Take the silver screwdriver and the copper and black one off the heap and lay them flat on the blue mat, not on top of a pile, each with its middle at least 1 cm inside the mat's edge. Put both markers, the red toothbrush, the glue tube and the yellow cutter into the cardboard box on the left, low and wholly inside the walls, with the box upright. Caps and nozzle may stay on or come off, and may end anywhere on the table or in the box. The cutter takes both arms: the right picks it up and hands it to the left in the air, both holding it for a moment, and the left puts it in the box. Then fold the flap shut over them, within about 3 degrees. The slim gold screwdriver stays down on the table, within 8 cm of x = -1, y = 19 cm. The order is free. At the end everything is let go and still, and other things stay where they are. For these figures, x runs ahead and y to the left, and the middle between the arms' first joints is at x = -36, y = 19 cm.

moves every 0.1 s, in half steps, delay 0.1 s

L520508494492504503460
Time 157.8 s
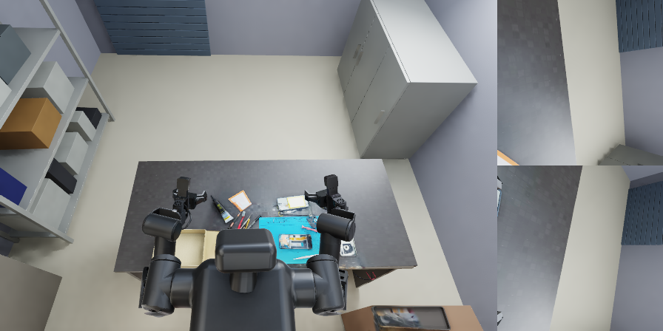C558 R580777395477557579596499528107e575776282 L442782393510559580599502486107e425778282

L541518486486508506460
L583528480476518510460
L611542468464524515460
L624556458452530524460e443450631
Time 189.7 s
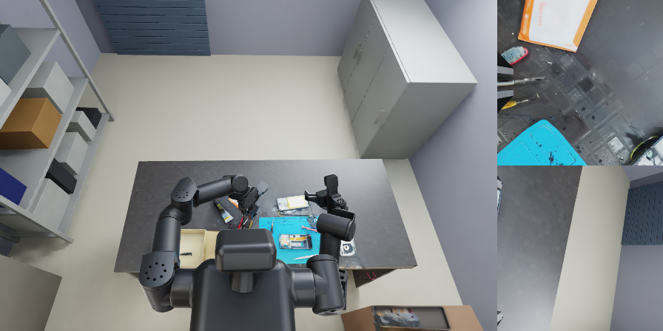C558 R580777395477557579596499528107e575776282 L505824376500600500578500437016e444733347

L500528497
L498526496
L500518497500498500495
L500508497500498500495e504514493
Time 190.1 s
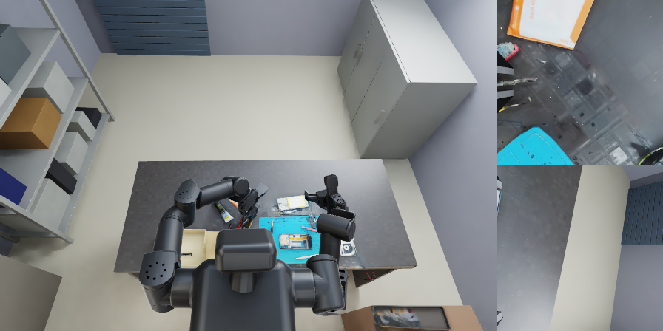C558 R580777395477557579596499528107e575776282 L505829376500600500578500437015e446735346

L500504497500500500493
L501504496499498501494
L499502499499498501495
L500502497500500500495
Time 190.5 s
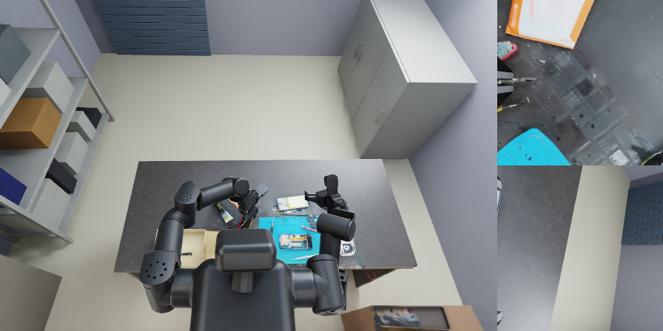C558 R580777395477557579596499528107e575776282 L505830376500600501578501438007e446736345

L500488497500500500495
L499474499500500500495
L499452501500500500505
L499438501
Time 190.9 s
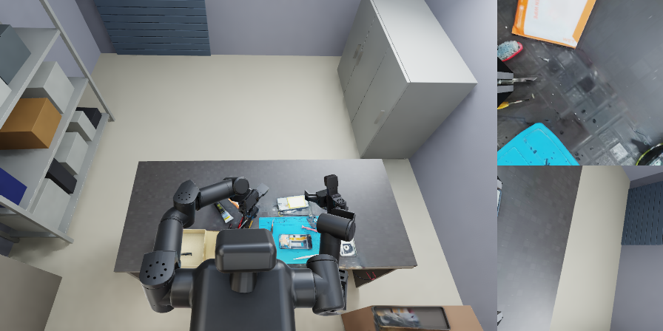C558 R580777395477557579596499528107e575776282 L505826376499600500578501438006e445735346

L500450503
L499468504
L497484503
L497494503
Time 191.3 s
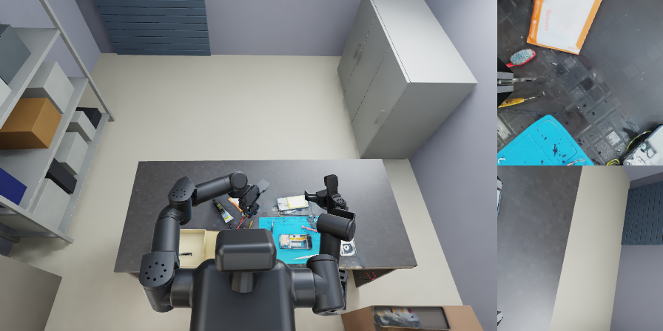C558 R580777395477557579596499528107e575776282 L505818376499600500578501438007e442732347

hold
hold
L511500491500490497490
L524502484500480494494
L549506469498464490494
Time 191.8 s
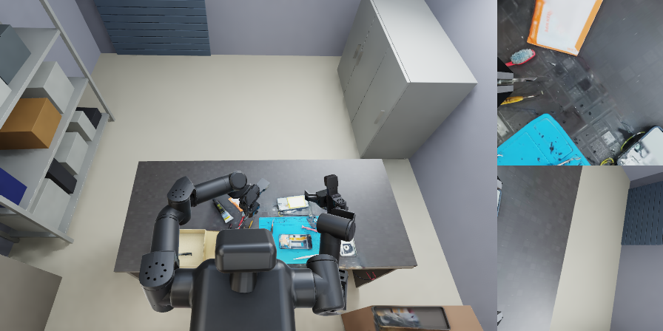C558 R580777395477557579596499528107e575776282 L507817376501600501581500442006e442733346

L567506459497452489494
L575512447495448487494
L577516449497448486494
L554540461496466490494
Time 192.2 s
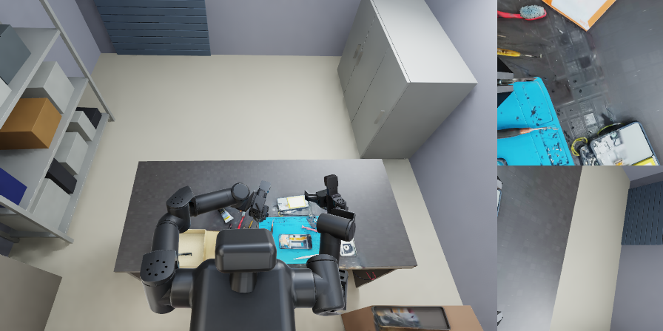C558 R580777395477557579596499528107e575776282 L520818369508600503596493474006e441742342

L536562474497484494494
L514556488499492499494
L503540491
L499520499
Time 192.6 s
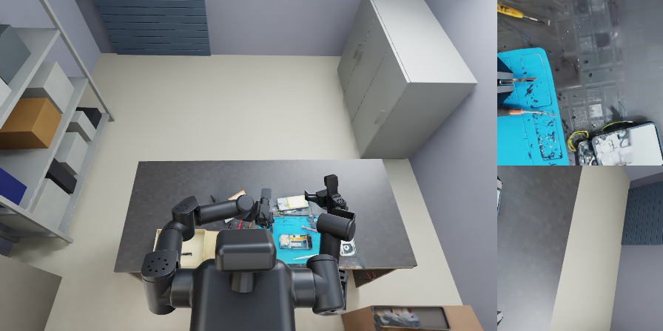C558 R580777395477557579596499528107e575776282 L526828365511599503598489486006e444749338

L500508497
L501502496
L501502496
L501502496
L501502496
L501502496
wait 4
L500500500500500500515
L499498499500500500515
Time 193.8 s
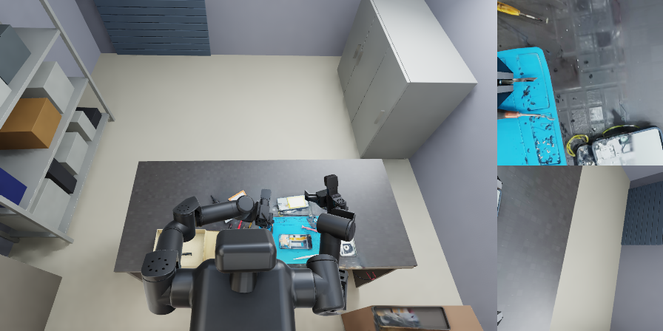C558 R580777395477557579596499528107e575776282 L526829365511599502598489486007e444749337

L500498500500500500512
hold
L496482504
L496466504
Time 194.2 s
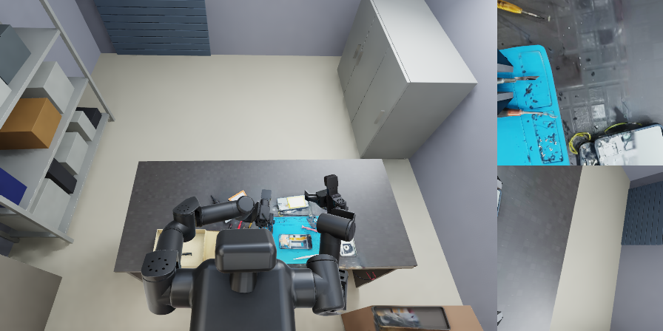C558 R580777395477557579596499528107e575776282 L527829364511599502598489485020e443749338

L473440508501500501500
L448422505502502504500
L412442505500504506500
L390470499500506506500e402466503
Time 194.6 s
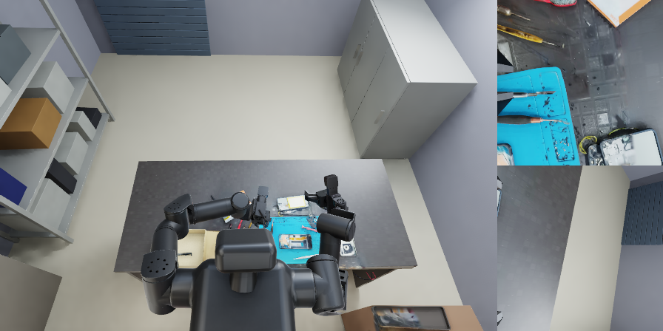C558 R580777395477557579596499528107e575776282 L519818363509600501598492484020e435746339

L374484498500506508500e398462496
L377482496502508510500
L391484495500506508500
L401486496500506506500
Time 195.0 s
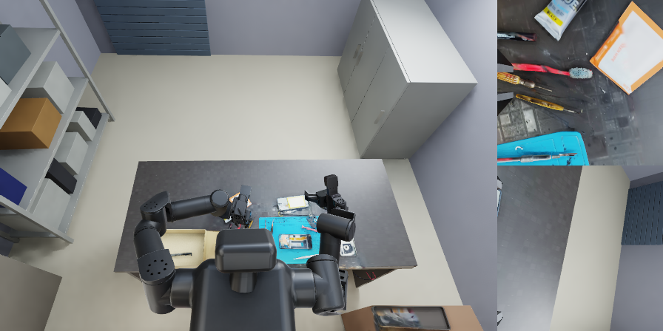C558 R580777395477557579596499528107e575776282 L495814361503600500598497479020e417740337

L431488500502504504500
L456490502e469466501
L482494502e486472506
L487496507
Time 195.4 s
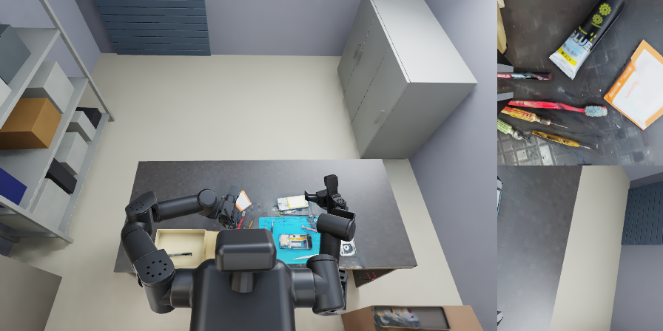C558 R580777395477557579596499528107e575776282 L483813360501600500597499476020e407736335

L497496503
L497496506
L497496506
L497496506
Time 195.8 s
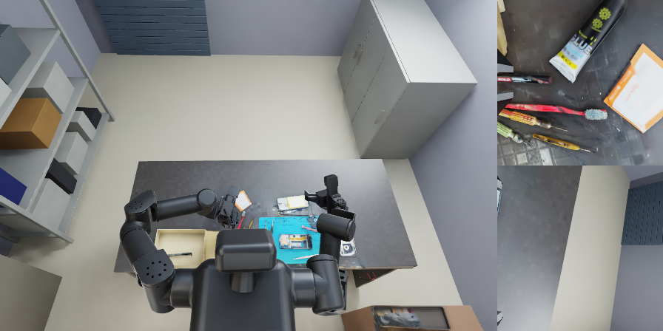C558 R580777395477557579596499528107e575776282 L482813360500600500597500476020e407735335

L497496506
L497498506
L497498506
L499498504
L499498504
L499498504
L497498503
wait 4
L502518504
L502540507500502500500
L500560503
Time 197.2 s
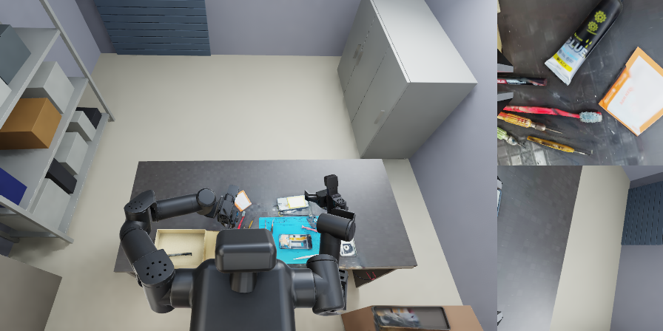C558 R580777395477557579596499528107e575776282 L482815362501600501597500477020e407735335

L499568501
L499556499
L500542494
L503532494
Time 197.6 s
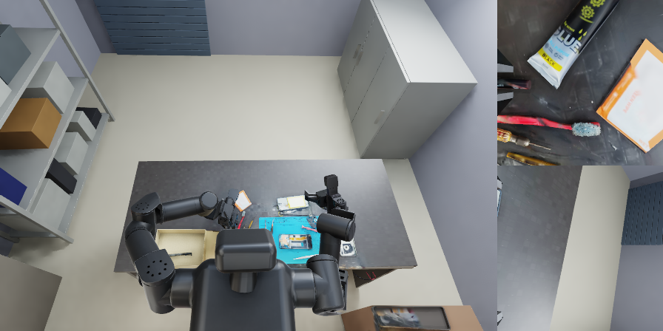C558 R580777395477557579596499528107e575776282 L482826363501600501597500476020e410739335

L501528493
L503518494499502501480
L501510496499502501480
L501504496499502501489
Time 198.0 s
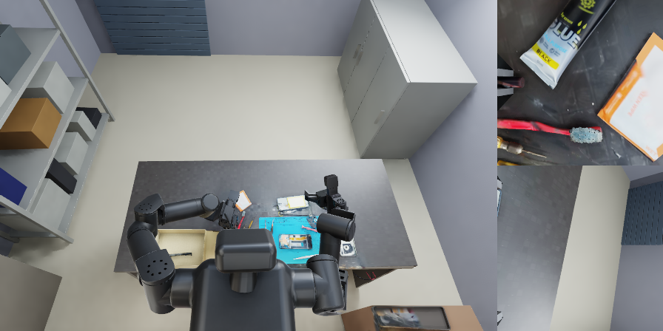C558 R580777395477557579596499528107e575776282 L482829363500600501597500476012e412740335

L500504497499500501489
L509488503499500501489
L517472508
L521444512
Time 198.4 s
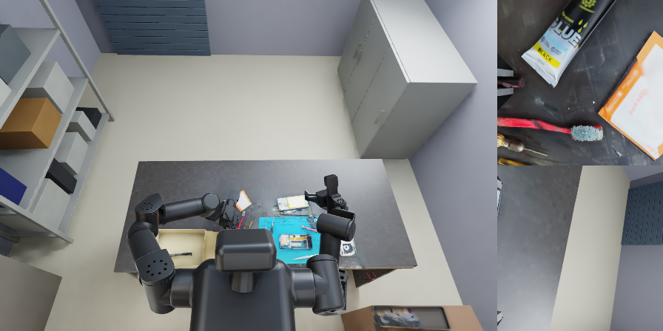C558 R580777395477557579596499528107e575776282 L483828363499600500597501476012e412739336

L516422510
L510432507
L503452506
L500478500
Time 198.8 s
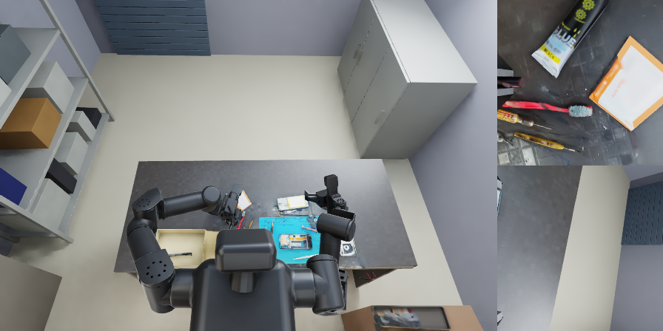C558 R580777395477557579596499528107e575776282 L485815365499600500597501476012e412735338

L500494503
L500500500
hold
L487500490500508500490
L476498482500516500490
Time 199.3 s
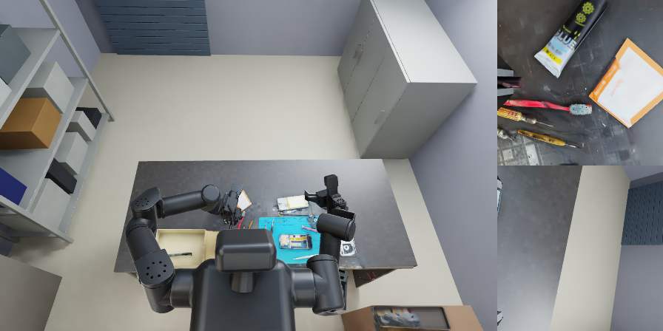C558 R580777395477557579596499528107e575776282 L485813364500600500597500475012e410734338

L448496464500532500490
L431492451500546500490
L420490445499550501490
L421490444500550500490
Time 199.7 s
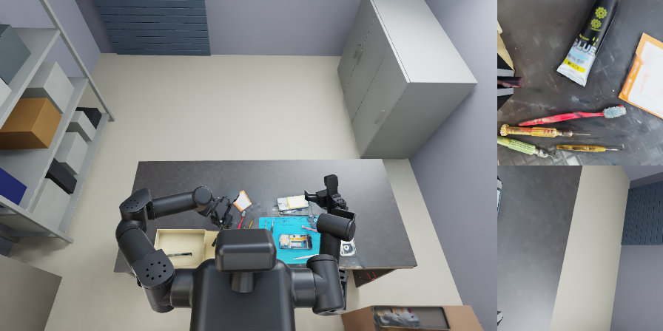C558 R580777395477557579596499528107e575776282 L474812357500600500587500451012e402731334

L418490444500550500490
L418490441499550501490
L421488444500550500490
L422488442500550500490
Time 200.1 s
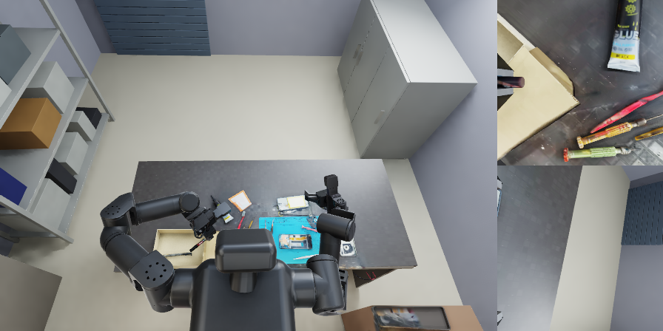C558 R580777395477557579596499528107e575776282 L457810345500600500563500422012e391726326

L422490442500550500490
L424490441500550500490
L422494439500550500490e439452416
L419502434499552501490e436436397
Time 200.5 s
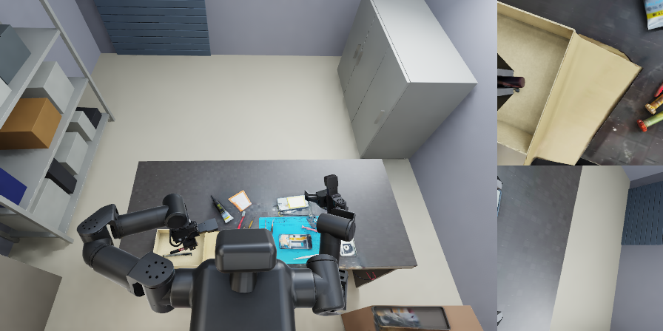C558 R580777395477557579596499528107e575776282 L441809335500600501532501405012e380722313

L437546442497542500490e456464419
L452586446496534499490e476494444
L471594453494522500490e494514475
L482584461492510503490
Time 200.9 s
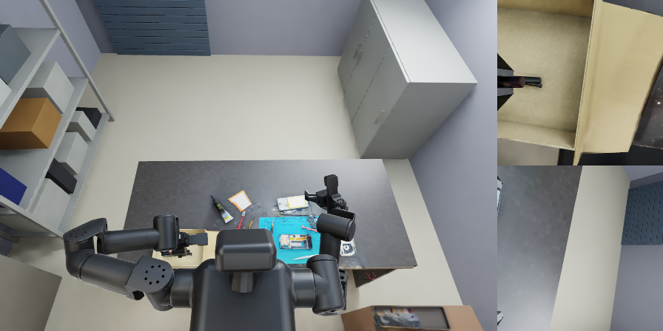C558 R580777395477557579596499528107e575776282 L432818330501600503511503401012e374718303

L494554480493502502490
L498534496
L497518497
L498508496
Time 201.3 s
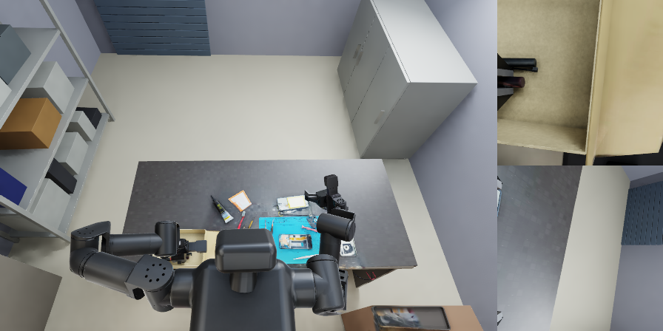C558 R580777395477557579596499528107e575776282 L430828326500600500508500400012e375721304

L500504497
L500504497
hold
hold
hold
